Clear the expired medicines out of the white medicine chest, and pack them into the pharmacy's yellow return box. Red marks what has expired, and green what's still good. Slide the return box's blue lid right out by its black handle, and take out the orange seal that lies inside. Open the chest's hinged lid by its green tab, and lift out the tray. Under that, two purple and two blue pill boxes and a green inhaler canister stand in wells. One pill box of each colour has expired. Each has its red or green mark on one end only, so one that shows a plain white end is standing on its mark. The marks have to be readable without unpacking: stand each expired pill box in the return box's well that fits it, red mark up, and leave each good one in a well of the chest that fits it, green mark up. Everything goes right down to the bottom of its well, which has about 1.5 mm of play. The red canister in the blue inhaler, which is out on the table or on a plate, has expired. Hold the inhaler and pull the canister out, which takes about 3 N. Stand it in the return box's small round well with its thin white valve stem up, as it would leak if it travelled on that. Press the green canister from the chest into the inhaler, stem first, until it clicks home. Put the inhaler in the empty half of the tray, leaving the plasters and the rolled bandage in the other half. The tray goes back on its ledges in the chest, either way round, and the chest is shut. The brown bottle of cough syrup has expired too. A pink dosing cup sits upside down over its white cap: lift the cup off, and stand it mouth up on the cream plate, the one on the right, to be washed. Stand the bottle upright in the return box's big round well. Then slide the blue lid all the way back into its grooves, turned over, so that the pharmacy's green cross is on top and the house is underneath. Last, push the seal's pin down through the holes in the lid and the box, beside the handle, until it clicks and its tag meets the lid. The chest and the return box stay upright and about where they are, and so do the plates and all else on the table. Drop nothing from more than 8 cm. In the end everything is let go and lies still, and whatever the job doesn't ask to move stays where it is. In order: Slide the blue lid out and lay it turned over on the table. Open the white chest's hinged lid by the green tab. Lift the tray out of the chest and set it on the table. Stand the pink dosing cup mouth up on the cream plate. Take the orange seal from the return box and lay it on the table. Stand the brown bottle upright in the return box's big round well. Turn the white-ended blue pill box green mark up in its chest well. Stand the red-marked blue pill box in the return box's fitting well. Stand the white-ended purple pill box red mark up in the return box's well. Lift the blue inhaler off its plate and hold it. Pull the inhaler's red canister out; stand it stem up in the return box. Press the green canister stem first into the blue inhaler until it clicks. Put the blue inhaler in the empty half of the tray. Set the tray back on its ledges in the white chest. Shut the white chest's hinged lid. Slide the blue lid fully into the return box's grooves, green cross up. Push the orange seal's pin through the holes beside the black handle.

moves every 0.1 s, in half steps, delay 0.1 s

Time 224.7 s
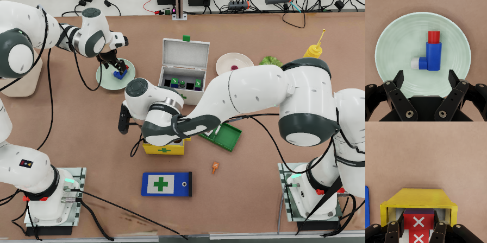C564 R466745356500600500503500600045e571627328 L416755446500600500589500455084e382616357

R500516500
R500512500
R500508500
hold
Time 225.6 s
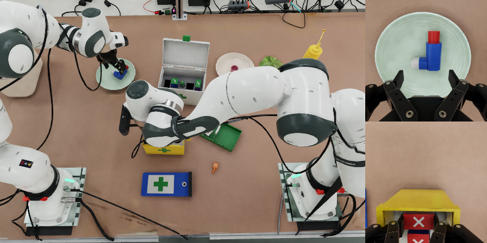C564 R466747356500600500503500600045e570628329 L416755446500600500589500455084e382616358

R500498500500500500511 L502532502
R500498500500500500506 L502542504
L504550508
L504554510
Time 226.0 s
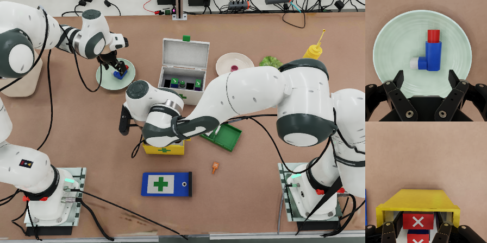C564 R466747356500600500503500600056e570628329 L416757445501600500589499454084e383617358

L503556512
L503556514
R500488500 L503544516
R500480500 L501532516
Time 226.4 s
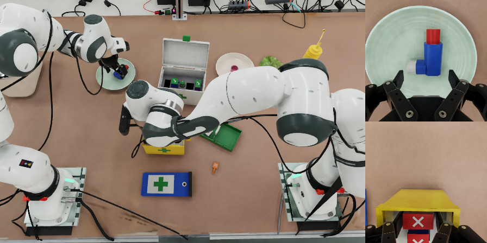C564 R466747356500600500503500600056e570627329 L416763444501600499589499454084e383619361

R500474500 L501522518
R502470498 L501516520
R504470498 L501514520
R506472498 L501514520
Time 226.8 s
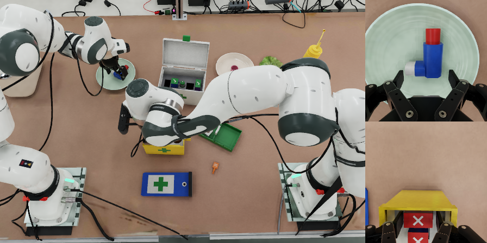C564 R465744356498600500503500600056e571627328 L416763444501600499589499454084e383620362

R510474496 L501516518
R510478496 L503514512
R510484496 L504510508
R510488498 L504504502
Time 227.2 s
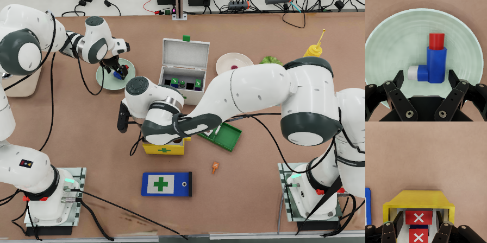C564 R465742356498600500503500600056e572626328 L416765447501600500589499455084e383622363

R510492498
R510494498 L500496498
R510494498 L500494496
R510494498 L498496496
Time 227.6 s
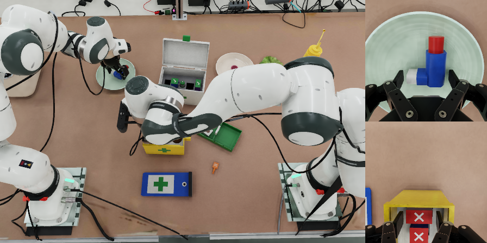C564 R466742356499600500503500600056e572625328 L417766447500600500589499455084e384622364

R508494498 L498496496
R504494500 L498496496
R502496500 L498496496
L498496496
